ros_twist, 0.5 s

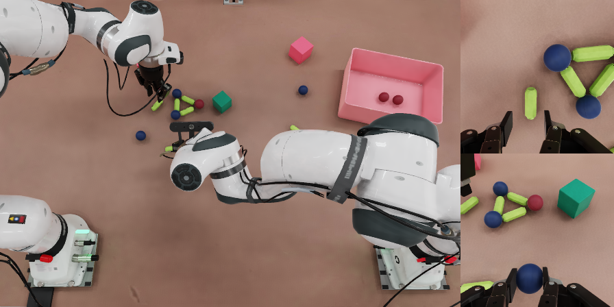R 312 128 64, 61 3 -79, 4 -100 -1, 35. L 485 283 59, -16 12 -98, -55 -84 -2, 42. Camera -107 9 1032, 36 1 -93, 1 -100 0

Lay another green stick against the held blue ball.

right_twist: {linear: {x: 0.014, y: -0.023, z: -0.037}, angular: {x: 0.00, y: -0.04, z: -0.11}}
right_gripper: {position: 0.000}
left_twist: {linear: {x: 0.000, y: 0.001, z: 0.001}, angular: {x: 0.00, y: 0.01, z: 0.00}}
left_gripper: {position: 0.042}
